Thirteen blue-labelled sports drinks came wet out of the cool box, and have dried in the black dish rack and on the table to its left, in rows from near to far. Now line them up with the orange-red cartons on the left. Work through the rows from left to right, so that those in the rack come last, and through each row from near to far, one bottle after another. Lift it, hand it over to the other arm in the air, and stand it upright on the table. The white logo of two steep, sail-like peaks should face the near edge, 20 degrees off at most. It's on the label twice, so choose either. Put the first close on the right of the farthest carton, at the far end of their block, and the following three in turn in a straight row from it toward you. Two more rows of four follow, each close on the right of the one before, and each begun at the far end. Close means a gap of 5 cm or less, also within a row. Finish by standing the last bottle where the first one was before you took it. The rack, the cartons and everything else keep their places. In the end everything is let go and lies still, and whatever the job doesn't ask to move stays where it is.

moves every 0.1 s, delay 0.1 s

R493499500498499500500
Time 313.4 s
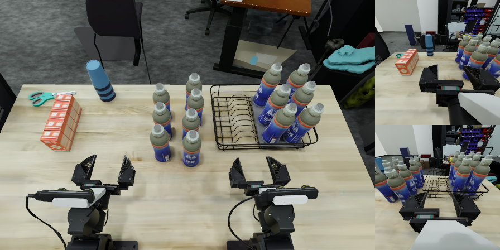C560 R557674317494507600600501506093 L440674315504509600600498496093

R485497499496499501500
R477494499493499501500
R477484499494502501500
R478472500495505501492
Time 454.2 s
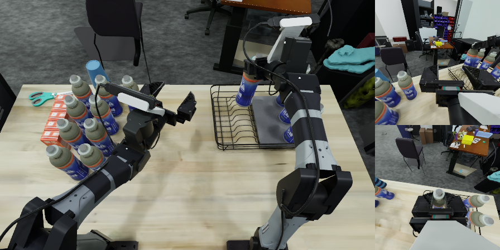C560 R560638390485549586599501517038 L494645361543507590590495457092

R462478476506495500490 L535520486499512502500
R455489478503494501490 L539505484503514499500
R456497480501495501490 L540506484502514499500
R461498481501496501490 L540509490501513500500
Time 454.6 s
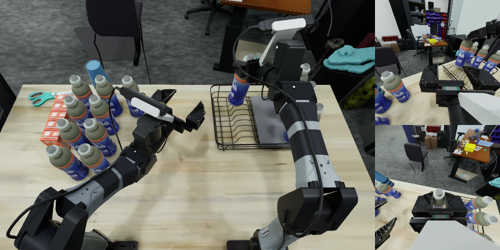C560 R549634384479544587597500523038 L504649357553507584585496447092

R466495482502498500490 L539506494501512500500
R479490486503499500490 L529501498502508499500
R483487487504500500490 L524495504503505498500
R485486488504500500490 L521494508502503498500
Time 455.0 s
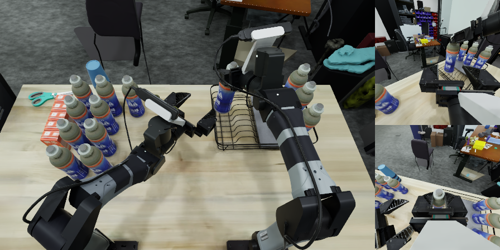C560 R537637379474546585596501528038 L515652355562507578578496438092

R484488488503500500490 L520496511501503499500
R484490489503499500490 L517498509
R487490490503499501490 L513498508
R490490491 L511499507
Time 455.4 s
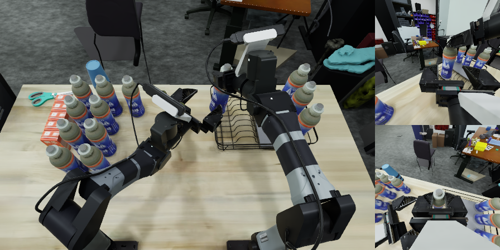C560 R531637376473545585596501530038 L520651359564505576577496436092

R493489492 L510499507
R493488492503501500490 L509499507
R493488492503500500490 L510500507
R493488492503500500490 L509501507
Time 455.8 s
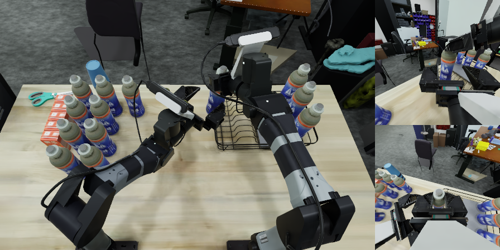C560 R528637375472546585595501530038 L522651361565504576576496436092

R495489493503500500490 L508502506
R498489495503500500490 L505503504
R500488496503501500490 L504503502
R500488496503501500490 L504503502
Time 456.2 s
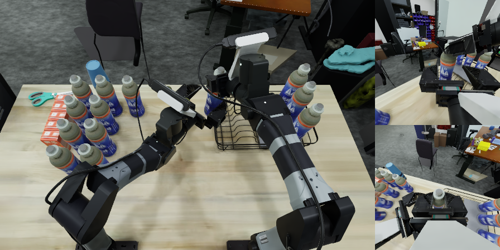C560 R527637374472546584595501531038 L523651362565504576576496435092

R500488496503501500490 L504502502
R500488496503501500490 L504502502
R500489496503500500490 L503502501
R500492498
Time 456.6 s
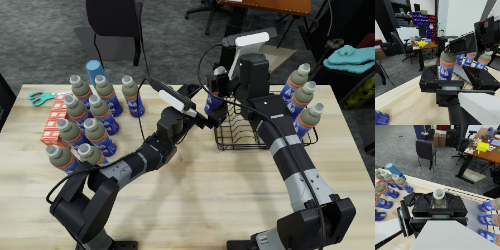C560 R527636374472545585595501531038 L524651362565504576576496435092

R500496499
hold
R500503501
R500503501
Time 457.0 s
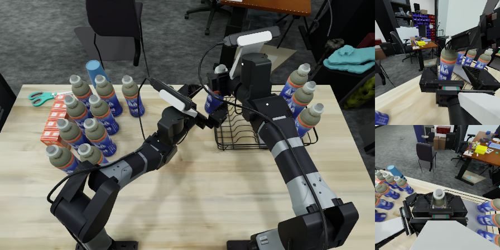C560 R527634373472543586595500530038 L524651362565505576576496435092

R500503501
R500503501
R499503501
R500503501
R500503501
R500503501
R500502501
R500502501 L506499508
R499502501 L512499516
R499502501 L515499520500500501500
R500502501 L514500518
R500502501 L511498514
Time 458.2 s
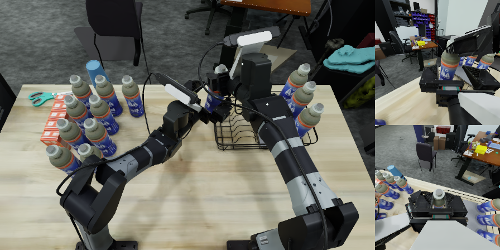C560 R527634373472543586595500530038 L528651367565506576576496435092

R500502501 L509497511501500501500
R500502501 L505499507501500501495
R500502501 L502500503501500501495
L500500501501500501491
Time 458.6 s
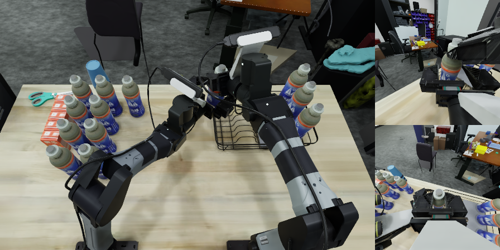C560 R527634373472543586595500530038 L531651371565506576576496435089

L500500501501500501494
L500500501501500501491
L500501501501500501493
L500501501501500501460
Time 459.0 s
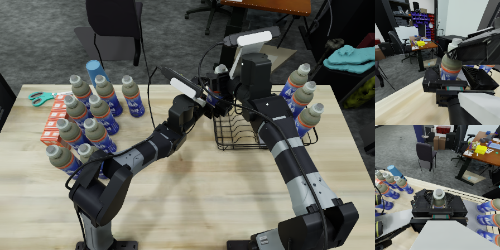C560 R527634373472543586595500530038 L531651371565506576576497435077

L500500501501500501460
L501499499501501501460
L501499499501501500460
R500503500499500500531 L501498499501501500460
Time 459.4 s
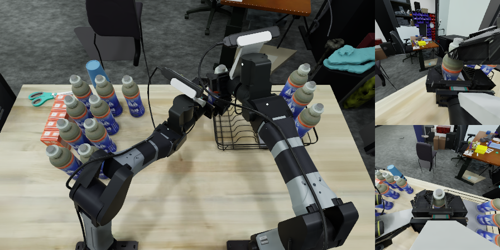C560 R527634373472543586595500530038 L530651372564506577577497436064

R500505500499500500531 L501497499
R502499492499500500526 L501496499
R505498482496500500500 L499480498504501496490
R512494472497501500500 L498470498506500495490
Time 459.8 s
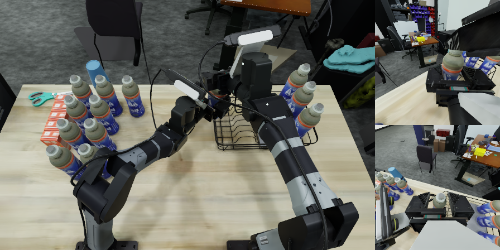C560 R527632373472541587595500530068 L531658372565512575576498435064

R517491466 L498470498505500494490
R525502466499501500500 L488472497505496494490
R532521469497502500500 L479475497505493494490
R535541477495502500500 L467479496505488494490
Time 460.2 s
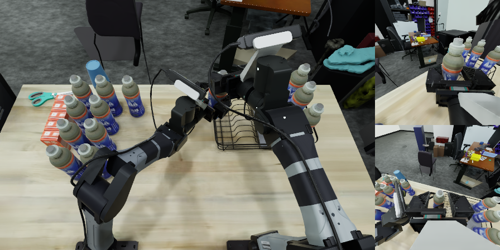C560 R532621363473534590596499529068 L531658372565512575576498435064

R533549482494501500500 L457482496504484494490
R532551483495500501508 L448486497503479495490
R532548482496500501508 L445490498502478495490
R531547481496500501513 L442493499502476496490
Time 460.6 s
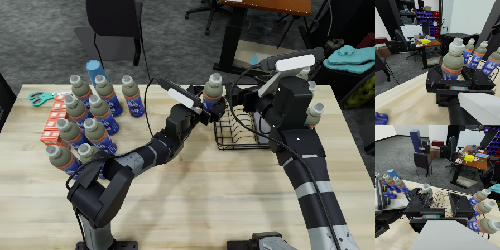C560 R545627358477529593597499525073 L524659369558508581581498442064

R529546481496499501509 L441492499502476496490
R529547481497499502512 L442475499507477493490
R529548481496498502509 L442456501511477490490
R528549481496498503505 L440449500513477489490
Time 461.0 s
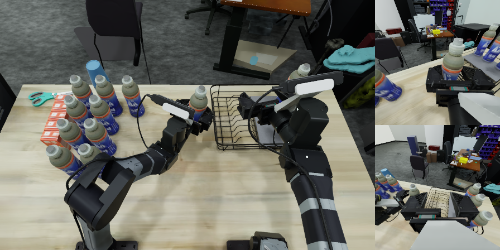C560 R557633353480523595598497521089 L512674368541518589591501458064

R515542486495497503500 L452447500512482490490
R514542485495497503500 L451451500511482490490
R519542484496498504500 L450456498511481491490
R528546481496499504500 L444460496511479491490
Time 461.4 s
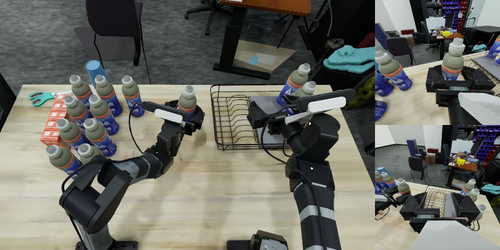C560 R566638350482518597598497519092 L502673368528515595596502471064

R528549481496499505500 L440463496511478491490
R526549481496498505500 L438464496511477491490
R525548480497497505500 L439464496511477492490
R524547480497497506500 L440465495511477492490
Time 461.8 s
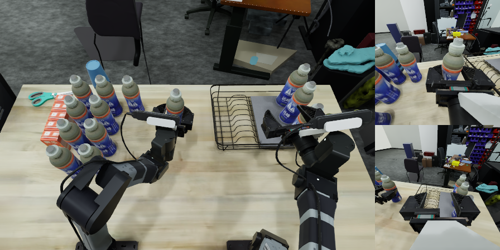C560 R579644345486513598599495515092 L490676367512514598599503487064

R524550480496497507500 L440465494511477492490
R524554481495497508500 L440468493511477492490
R524554481496497509500 L440470492510477493490
R523552480496497509500 L440472492510477494490
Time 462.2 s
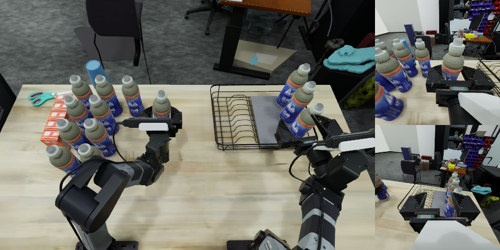C560 R591649340488506599599492512092 L477677367494511599600503505064

R523552480496497510500 L440474492510476494490
R523551480497497511500 L441476493510476494490
R523551480497497512500 L441481493509476495490
R521551480496497514500 L444487492507478496490
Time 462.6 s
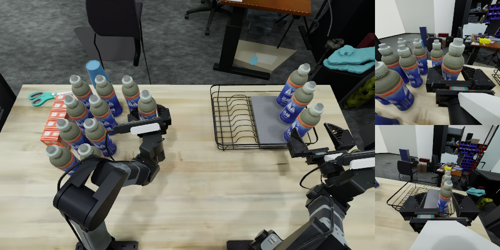C560 R603655336490500600599488510092 L463674366476506597597501524064

R511544484495497515500 L455491492505482497490
R507540489495497515500 L462494492505485497490
R507537492497498514500 L468494493506487497490
R510538493497499514500 L470495494505489497490
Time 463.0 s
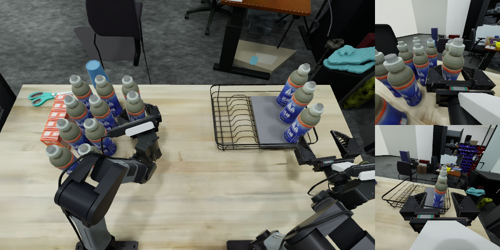C560 R609661333489497599599488510092 L453675366461504592592501539064

R510537494495500515500 L473495494504490497490
R505532498495499515500 L477493494505491496490
R501525501495499512500 L482492494506493496490
R500522504496500511500 L485493494506494496490
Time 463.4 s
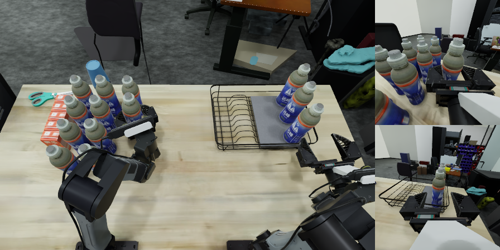C560 R613666333489496599599492510092 L449678366456505590590502544064

R500520506496500509500 L485493495505495496490
R501520508496500509500 L485493495505495496490
R501518509496500509500 L486492495505495496490
R503516507496501508500 L486491494506495496490
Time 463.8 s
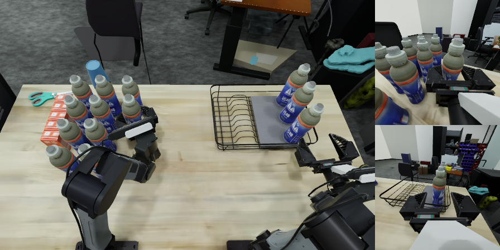C560 R612667334488496599599494512092 L448680366455505589589502545064

R503516504496502508500 L486488494506495496490
R503516502496502508500 L486486494506496496490
R503517501496501508500 L487486494505496496490
R502517501496501508500 L487487494505496496490
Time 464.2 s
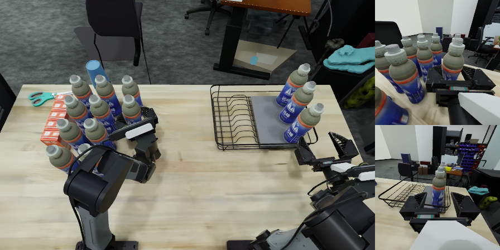C560 R612667335488496599599494511092 L448681366455505589589502545064

R502517501496501508500 L487486494506496496490
R502514501497501507500 L488486495506496496490
R500509501498501505500 L492486497505497496490
R499506500498500504500 L496488498504499497490
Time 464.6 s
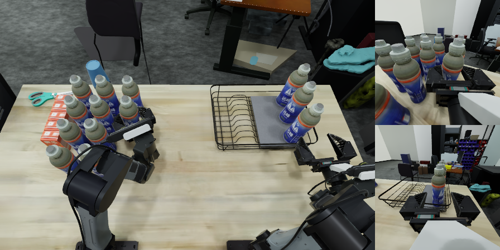C560 R613670336489498599599498511092 L446681365452504588588501548064

R499504499 L499489499503500497490
L500492500
L501497500
hold
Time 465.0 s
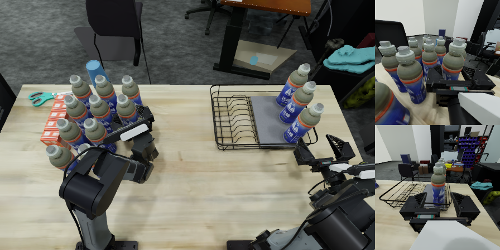C560 R613671336490499599599501510092 L445677364451502587587496549064

L501502501
L501502501
hold
hold
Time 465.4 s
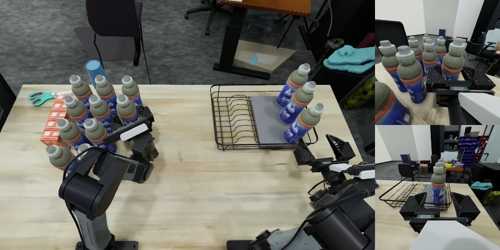C560 R613671336490499599599501510092 L445678364451502587587497549064

hold
R498501512 L501504501
R496502525 L501508501
R496503536 L501512501498500500490
R502501541 L501517501
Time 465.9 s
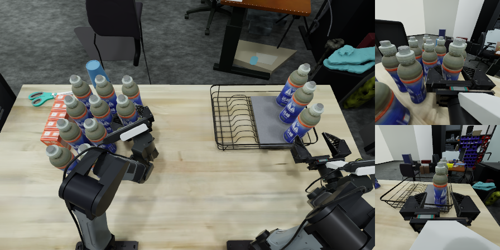C560 R610672339487500599599502513092 L445677364451502587587496549064

R506498538502504498500 L501519502497500500490
R507497535502504498500 L501521502496500500490
R508497529502504499500 L501519501497500500490
R508494525502504498500 L501516501497500500490
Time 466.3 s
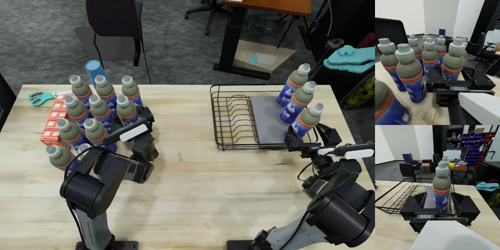C560 R608674350487500599599503513092 L445679364451503587587495549064

R508494516502503499490 L501517501496500501529
R507495511501502499490 L501517500496500502529
R506497507501502499488 L501517500496500502523
R505496507501501499493 L501519501495500502500
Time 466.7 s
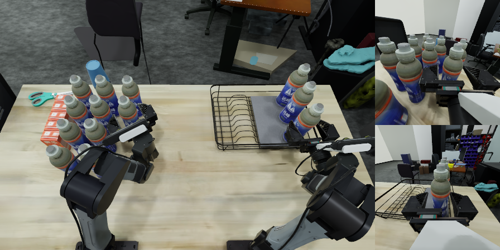C560 R609674354488500599599502512081 L445678365451502587587493549091

R504496507501501499460 L505514494494500503500
R503496507501501499460 L508508488494500503500
R501497505501500499460 L512500479494500503500
R500497504501500499460 L516498472493500503500
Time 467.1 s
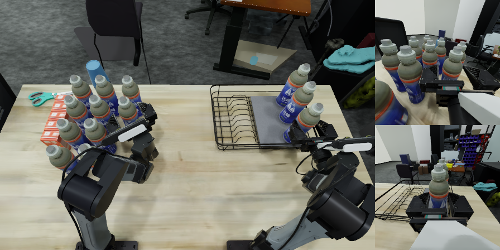C560 R610674355490500599599503510064 L445675364451501587587492549091

R501496504503500498460 L520499470492502503500
R502495503506500498490 L520500470492502503500
R503495503507500499490 L522501473492505503500
R504495502506500500490 L525501476491508503500
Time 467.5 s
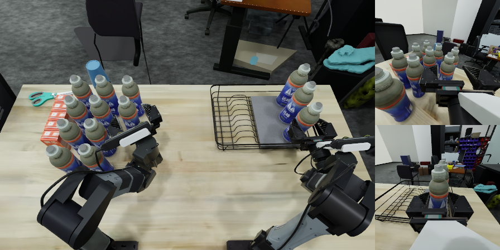C560 R610673356489496599599501511064 L452666355454502589588491546091

R503482501504499500490 L529502480490512502500
R501468500502498500490 L533501484490514502500
R500454498502496499490 L538502488490517501492
R497441495504495496490 L543501492490520501492
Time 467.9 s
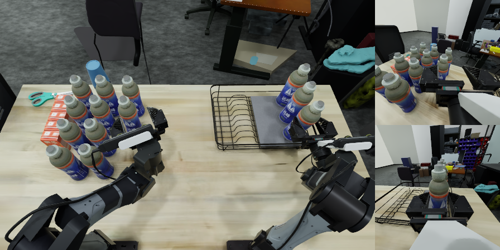C560 R611673358489497599599506511064 L459660348463508593593495537090

R495428494507493493490 L547496495491522499488
R495429495510494490490 L538498498494517499492
R495421494511494489490 L539498498494517499500
R490422492509493490490 L543501497491519502491
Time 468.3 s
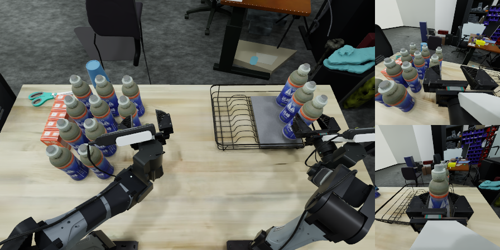C560 R610667359485501599598511515064 L468655345480514597598494521077

R484420490508492490490 L549497495490522502491
R485427490511494488490 L539497497494517500500
R475433490512493487490 L540497496494518501500
R466443489510492489490 L542501494491519503500
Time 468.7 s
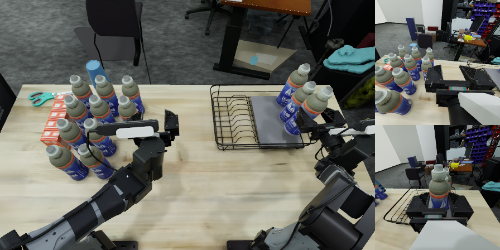C560 R608657358481502598597512519064 L477649343496519598600494505069

R455452490508491490490 L549497492490522504500
R447458489508491490490 L552492491491523503500
R446467487507492490490 L552492491491524503500
R449478486505494492490 L552494490491524504500
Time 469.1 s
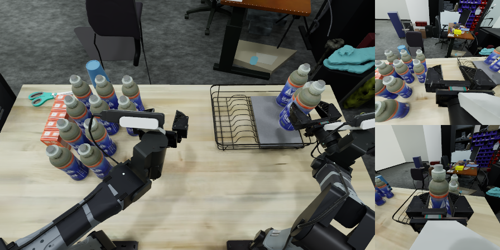C560 R596650358473500596596508527064 L487644340514526596599495487069

R453483487505495493490 L553495489491525505500
R456483487505497494490 L554497489491525506500
R458481488506497494490 L555500489490526508500
R458480488507497494490 L556504489490526509500
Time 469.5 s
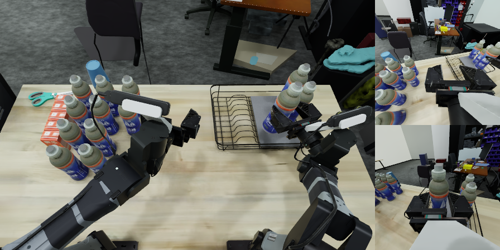C560 R579651356465503594594508534064 L497634337534531589594493467069

R459480488508497494490 L557505489491526510500
R460482488507497495490 L557505489491526510500
R460483489507498496490 L557508492492525510500
R461482489508498496490 L558509496492523510500
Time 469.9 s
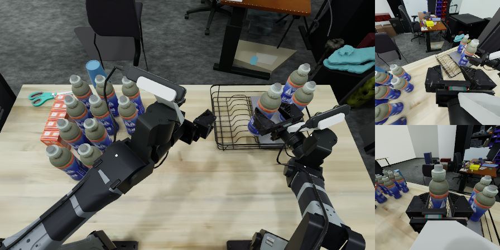C560 R565652354459504591591507540064 L509627334551538577585493448069

R462481489508498497490 L557517504493520509500
R463481489508498497490 L555523511494516508500
R464480489509498497490 L547532514495511508500
R466480490509499498490 L539536515495508508500
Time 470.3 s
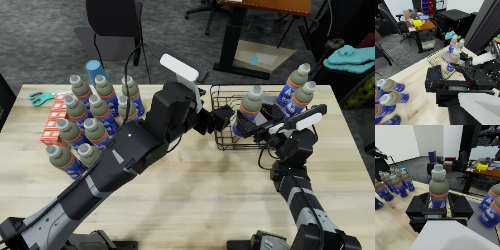C560 R550653353454505589589506546064 L522623337561541568576494435069

R479479491509500498490 L530534510496506508500
R484477491509501498490 L523529506496505507500
R487475492510501499490 L518525502497504506500
R485475491510500499490 L517525501497504506500
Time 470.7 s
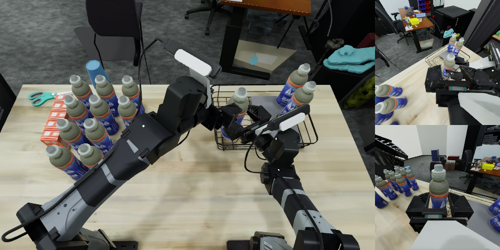C560 R540655352452506587588506548064 L526625340562543566574494434069

R486476490510499499490 L516528501496504507500
R489475490510500499490 L516528501496504507500
R492474491510501499490 L513526501496503506500
R494474492510500500490 L508519501498502504500
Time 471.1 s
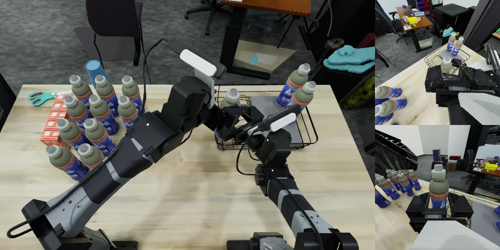C560 R534656352450507586587506550064 L529629340562545564573495432069

R495473491510500500490 L504508500
R495474491510500500490 L501503500
R493474491510500500490 L500503500
R496474491510500500490 L500503500
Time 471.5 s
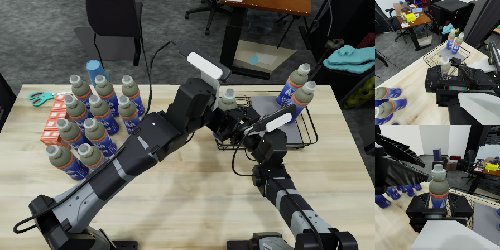C560 R532656351449507586586505550064 L530631340562547562572496431069

R500474492510500500490 L500503500
R503474492510501500490 L500503500
R503474492510501500490 L500503500
R502474492510500500490 L500503500
